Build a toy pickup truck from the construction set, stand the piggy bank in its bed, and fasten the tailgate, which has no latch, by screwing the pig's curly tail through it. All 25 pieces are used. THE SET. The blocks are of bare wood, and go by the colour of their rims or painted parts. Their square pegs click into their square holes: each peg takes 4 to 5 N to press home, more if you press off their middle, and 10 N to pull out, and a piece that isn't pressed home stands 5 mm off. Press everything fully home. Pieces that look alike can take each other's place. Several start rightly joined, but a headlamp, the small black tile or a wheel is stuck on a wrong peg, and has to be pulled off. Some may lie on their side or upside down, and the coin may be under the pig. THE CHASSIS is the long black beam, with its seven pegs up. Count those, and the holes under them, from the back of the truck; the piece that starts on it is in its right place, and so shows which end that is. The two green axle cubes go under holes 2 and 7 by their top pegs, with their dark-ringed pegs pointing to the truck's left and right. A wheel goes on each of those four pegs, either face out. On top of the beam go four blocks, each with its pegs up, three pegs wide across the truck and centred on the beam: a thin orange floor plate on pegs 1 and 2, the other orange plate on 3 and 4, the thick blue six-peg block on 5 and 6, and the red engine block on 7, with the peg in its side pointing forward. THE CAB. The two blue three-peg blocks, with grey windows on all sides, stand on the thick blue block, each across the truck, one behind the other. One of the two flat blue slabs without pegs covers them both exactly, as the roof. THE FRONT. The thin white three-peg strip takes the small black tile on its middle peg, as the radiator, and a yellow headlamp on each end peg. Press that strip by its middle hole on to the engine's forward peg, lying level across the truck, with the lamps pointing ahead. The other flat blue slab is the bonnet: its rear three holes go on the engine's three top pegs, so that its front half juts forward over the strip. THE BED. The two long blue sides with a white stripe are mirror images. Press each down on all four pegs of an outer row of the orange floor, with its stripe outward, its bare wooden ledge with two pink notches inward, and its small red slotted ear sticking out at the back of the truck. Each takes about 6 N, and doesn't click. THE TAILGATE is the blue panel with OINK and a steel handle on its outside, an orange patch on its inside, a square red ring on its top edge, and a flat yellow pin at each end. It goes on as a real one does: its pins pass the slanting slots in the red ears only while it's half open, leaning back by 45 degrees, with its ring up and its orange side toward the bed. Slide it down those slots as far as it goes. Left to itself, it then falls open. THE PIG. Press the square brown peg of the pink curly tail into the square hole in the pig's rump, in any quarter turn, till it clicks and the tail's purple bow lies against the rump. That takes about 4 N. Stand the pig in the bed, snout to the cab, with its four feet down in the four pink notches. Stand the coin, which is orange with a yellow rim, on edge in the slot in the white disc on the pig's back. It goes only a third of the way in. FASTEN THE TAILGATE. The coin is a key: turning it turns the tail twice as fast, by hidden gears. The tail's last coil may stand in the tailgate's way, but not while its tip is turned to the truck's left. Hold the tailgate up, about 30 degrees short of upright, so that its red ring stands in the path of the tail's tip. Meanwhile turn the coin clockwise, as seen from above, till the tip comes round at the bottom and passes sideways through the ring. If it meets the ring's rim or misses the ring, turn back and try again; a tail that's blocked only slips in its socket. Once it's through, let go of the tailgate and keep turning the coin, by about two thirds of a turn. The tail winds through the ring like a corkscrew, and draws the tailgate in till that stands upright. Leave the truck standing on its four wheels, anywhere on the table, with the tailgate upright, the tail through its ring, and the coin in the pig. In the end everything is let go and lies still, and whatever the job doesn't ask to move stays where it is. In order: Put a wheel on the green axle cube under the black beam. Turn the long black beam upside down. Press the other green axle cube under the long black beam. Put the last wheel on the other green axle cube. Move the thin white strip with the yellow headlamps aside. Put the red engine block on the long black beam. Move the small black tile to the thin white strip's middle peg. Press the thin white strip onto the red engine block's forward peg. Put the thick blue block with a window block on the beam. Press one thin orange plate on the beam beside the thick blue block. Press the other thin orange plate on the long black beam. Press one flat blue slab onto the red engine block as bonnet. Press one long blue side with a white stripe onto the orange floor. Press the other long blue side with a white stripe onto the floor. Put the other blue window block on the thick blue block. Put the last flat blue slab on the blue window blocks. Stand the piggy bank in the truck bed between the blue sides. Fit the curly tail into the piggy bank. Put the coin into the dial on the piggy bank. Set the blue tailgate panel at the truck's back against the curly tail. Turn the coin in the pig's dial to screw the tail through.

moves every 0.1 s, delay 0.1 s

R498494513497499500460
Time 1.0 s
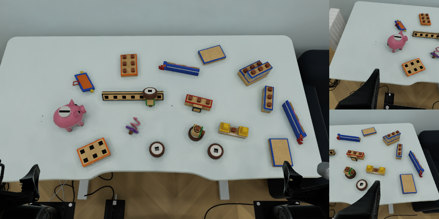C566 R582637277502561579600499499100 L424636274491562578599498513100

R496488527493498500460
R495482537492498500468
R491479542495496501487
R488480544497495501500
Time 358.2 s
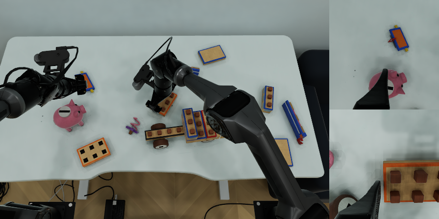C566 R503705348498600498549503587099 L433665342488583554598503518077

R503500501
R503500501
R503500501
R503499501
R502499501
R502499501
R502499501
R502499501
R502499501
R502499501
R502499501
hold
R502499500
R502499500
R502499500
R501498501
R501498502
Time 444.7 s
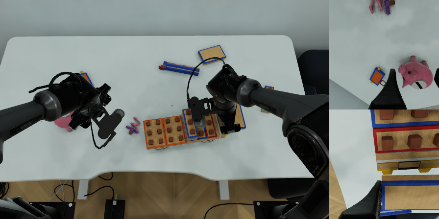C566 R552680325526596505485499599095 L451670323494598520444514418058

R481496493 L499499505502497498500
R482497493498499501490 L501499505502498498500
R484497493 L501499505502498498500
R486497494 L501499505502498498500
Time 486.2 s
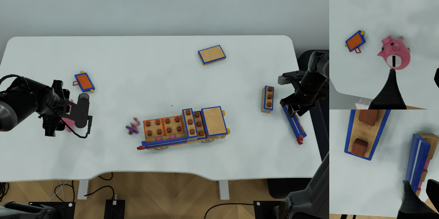C566 R616700334504596473598502521027 L432666320496597526495525403058

R500511495
R499508495
R499505495
R499503496
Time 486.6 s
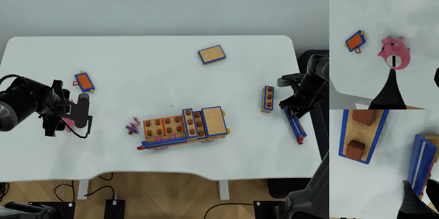C566 R616702333504596473598502521027 L432666320496597526495525403058

R499502497
R499502497
R499502497
R499502497
R499502497
R499502497
R499501498
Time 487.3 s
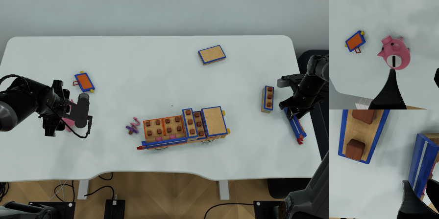C566 R616703333504596472598502521027 L432666320496597526495525403058

hold
hold
hold
R500500500500500500473
R500500500500500500473
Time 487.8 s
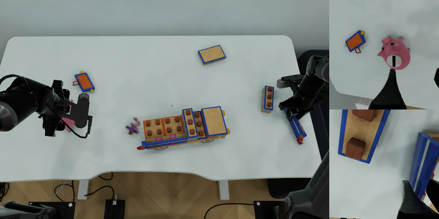C566 R616703332504596472598502521014 L432666320496597526495525403058

R500500500500500500486
R500500500500500500495
R500500500500500500495
R500500500500500500495
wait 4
R499484501
R499468502
R491451508504503498495
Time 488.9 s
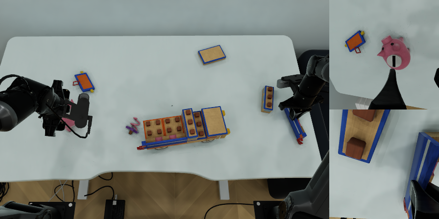C566 R616701332504596472598502521006 L432666320496597526495525403058

R483440515507506497495
R469443523510512496495
R457449526510516497495
R453461525510517498495
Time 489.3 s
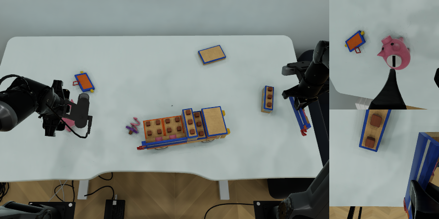C566 R610684337506598479599496511006 L432666320496597526495525403058

R455468522509517499495
R459473518508516500495
R459475516508516501495
R458476515508516501495
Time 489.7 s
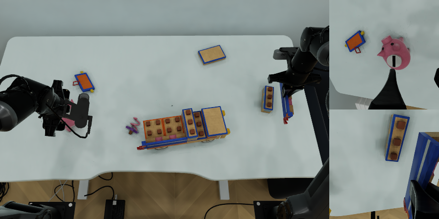C566 R597677343505599487600494493006 L432666320496597526495525403058

R458477514507515501495
R456478513507515502495
R455478511506515503495
R456479510506515503495
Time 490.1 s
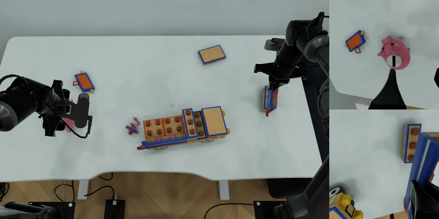C566 R585673347504600492598495479006 L432666320496597526495525403058

R454479508506515504495
R453479507506515504495
R454480506505515505495
R453480504505515505495
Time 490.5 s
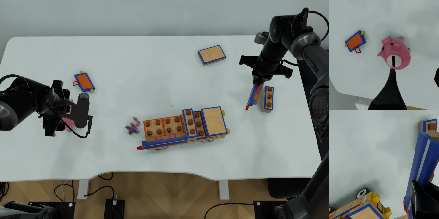C566 R572669349501600497593498463006 L432666320496597526495525403058

R452481501504516506495
R452481500504515506495
R452482499503515506495
R451482497503515506495
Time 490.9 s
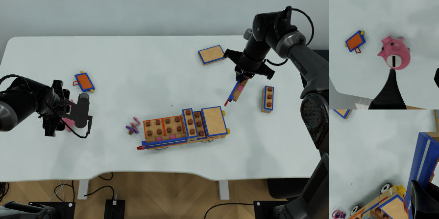C566 R556666350496600501584504447006 L432666320496597526495525403058

R452482496502515506495
R452482493502516507495
R452483492501516507495
R453484491501515507495
